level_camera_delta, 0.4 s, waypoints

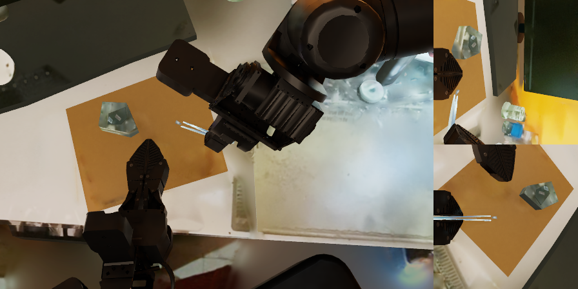R 0 713 244, -25 96 14, 47 0 88, 5. L -103 711 215, 1 35 94, 99 -11 3, 0. Camera 750, 0 95 30, 100 0 0

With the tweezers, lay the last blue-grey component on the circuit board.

R492500504500500500498 L500500500500500500500
